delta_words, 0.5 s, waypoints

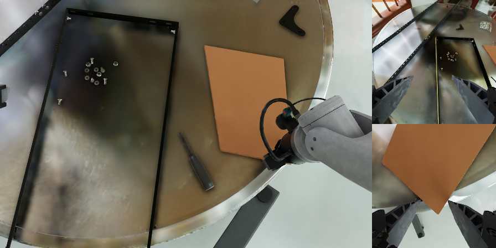R 212 859 265, -9 98 15, 87 0 50, 56. L -360 657 322, 8 82 56, 99 -1 -12, 83. Camera 874, 0 93 37, 100 0 0

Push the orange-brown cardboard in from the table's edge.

R left 5 down 1 away 9 tipaway 0 close 1
